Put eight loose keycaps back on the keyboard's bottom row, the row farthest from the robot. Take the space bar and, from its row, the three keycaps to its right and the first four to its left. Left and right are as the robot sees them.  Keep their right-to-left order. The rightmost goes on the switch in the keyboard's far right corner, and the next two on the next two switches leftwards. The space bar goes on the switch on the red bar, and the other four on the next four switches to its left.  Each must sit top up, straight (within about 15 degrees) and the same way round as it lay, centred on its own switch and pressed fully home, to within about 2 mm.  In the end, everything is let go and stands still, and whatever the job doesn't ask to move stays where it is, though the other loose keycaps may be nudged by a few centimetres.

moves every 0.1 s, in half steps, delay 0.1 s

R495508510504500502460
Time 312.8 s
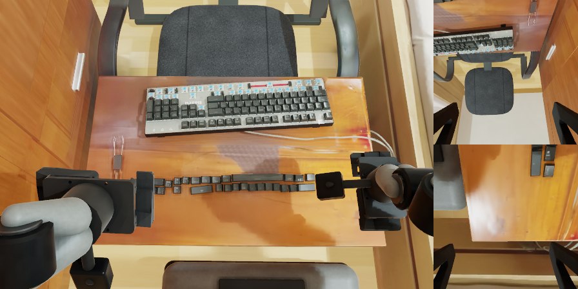C570 R566677286498600498498502600089e625591235 L464626285500582558400497504089e421622200

R486514520508500505460
R478526537515498509460
R473534547519498512469
R466546556520498514485e489536528
R457552564524498516500e484544531
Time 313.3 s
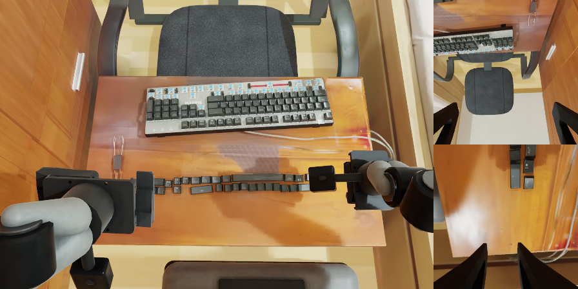C570 R562683294492599509497490599026e624597238 L464626285500582558400497504089e421622200

R454558563528498518500
R452566555526496519500
R464568536521498515500
R472562524520498514500
R478548511513498511500
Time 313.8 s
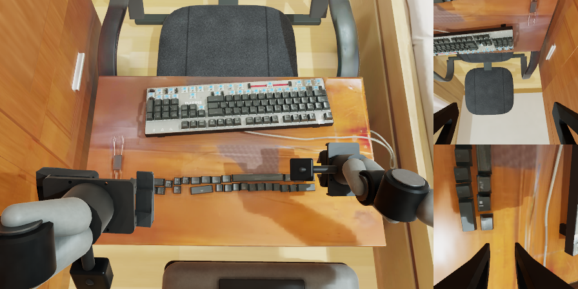C570 R553698308479593530498469595023e621610242 L464626285500582558400497504089e421622200

R490540504508500505500
R493524500
R493514497
R496510493
R499508494
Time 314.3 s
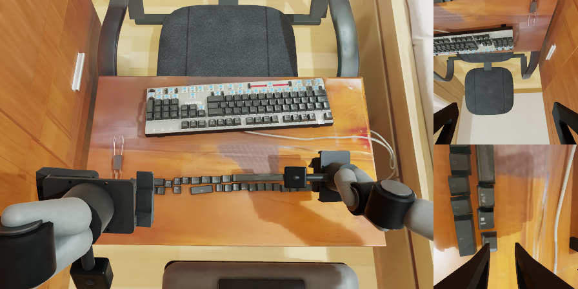C570 R551705308476591534499464593023e620617242 L464626285500582558400497504089e421622200

R498506497
hold
hold
hold
R501502502
R502506499
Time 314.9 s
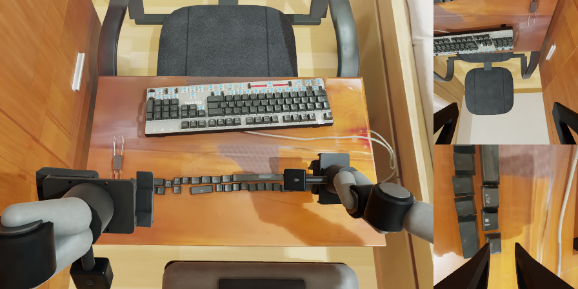C570 R551706307475591535499464593023e620617242 L464626285500582558400497504089e421622200

R502510496
R502512496
R501508497
R497508499
R498508501
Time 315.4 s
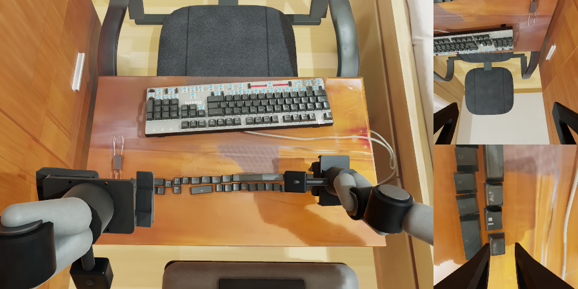C570 R552708307476591535499464593023e620618241 L464626285500582558400497504089e421622200

R498508501
R500508500
R498508501
R498510501
R498510501
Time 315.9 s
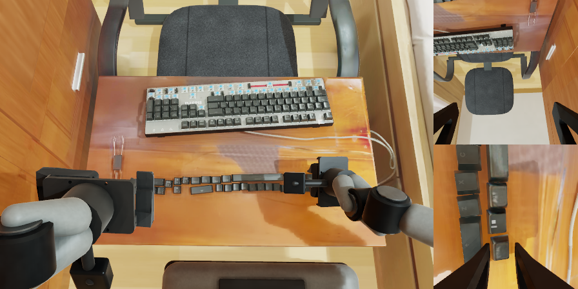C570 R552710306476591535499464593023e620619242 L464626285500582558400497504089e421622200

R500500500
hold
R502500499
R502500499
R499498498500500500485
R499498498500500500485
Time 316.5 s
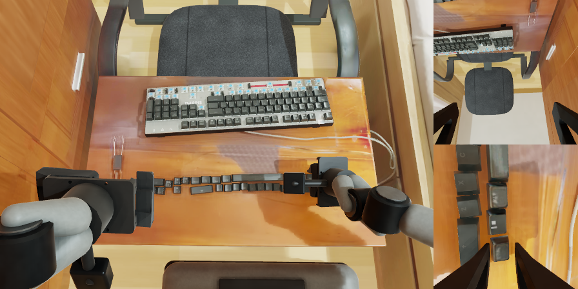C570 R551710306475590535499464593020e619620242 L464626285500582558400497504089e421622200

R500498500500500500493
R500498500500500500495
R502490499500500500495
R506482499500500500495
R511464507497500499504
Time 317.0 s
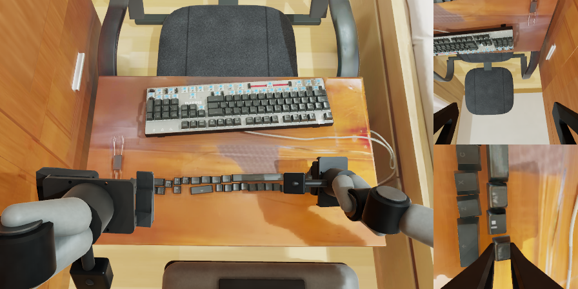C570 R552710306475590535499464593015e620619242 L464626285500582558400497504089e421622200

R510446517
R509430534496498500500
R512420551494498499500
R514428576493498500500
R509444588492496502500
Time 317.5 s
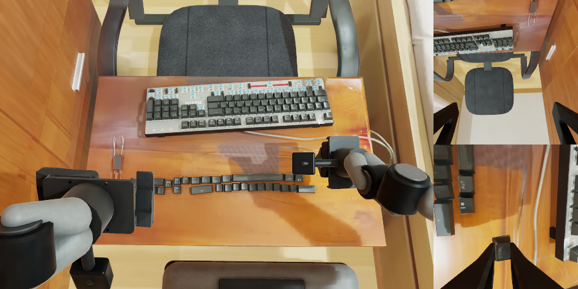C570 R554696314476592531497467594015e620612244 L464626285500582558400497504089e421622200

R514476599491498501500
R510494600491498501500
R502500602491496501500
R502502602491494501500
R502496607494494501500
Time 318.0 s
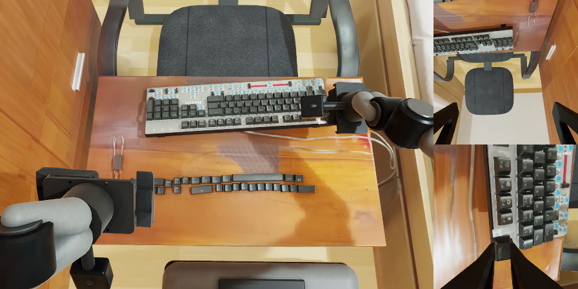C570 R559692339475594523495475597015e612613254 L464626285500582558400497504089e421622200

R501498605494496501500
R496504589494496501500
R489508575494496501500
R486516546497496502500
R484522524
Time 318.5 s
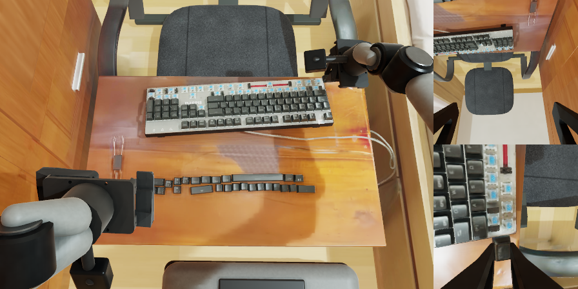C570 R563694363475595519494479598015e595618268 L464626285500582558400497504089e421622200

R487522510
R495520503
R497514502
R498508504
R497502502
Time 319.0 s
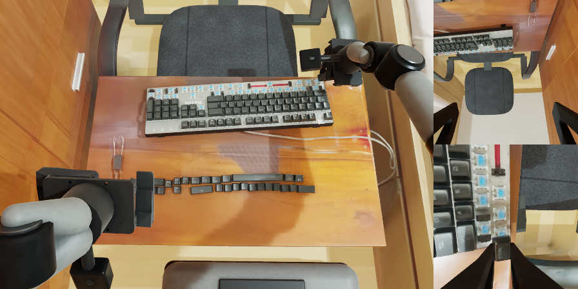C570 R561699365474595518493480598015e587620271 L464626285500582558400497504089e421622200

hold
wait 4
R497502507
R494506509
R491506505
R491504501
